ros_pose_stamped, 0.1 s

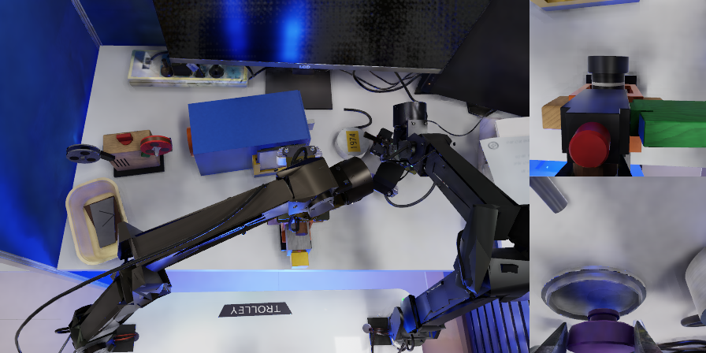R 391 -338 39, 41 -19 -89, 50 87 4, 42. L 222 -91 152, 24 -2 -97, 3 -100 3, 22. Camera 7 -2 856, 37 -3 -93, -2 -100 3
right_pose: {position: {x: 0.3911, y: -0.3381, z: 0.0387}, orientation: {x: 0.254, y: 0.939, z: -0.040, w: 0.227}}
right_gripper: {position: 0.0418}
left_pose: {position: {x: 0.2222, y: -0.0908, z: 0.1518}, orientation: {x: 0.992, y: 0.017, z: 0.123, w: 0.011}}
left_gripper: {position: 0.0218}

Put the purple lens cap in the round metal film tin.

right_pose: {position: {x: 0.3938, y: -0.3437, z: 0.0326}, orientation: {x: 0.254, y: 0.935, z: -0.059, w: 0.241}}
right_gripper: {position: 0.0000}
left_pose: {position: {x: 0.2260, y: -0.0830, z: 0.1559}, orientation: {x: 0.990, y: 0.042, z: 0.136, w: -0.006}}
left_gripper: {position: 0.0000}
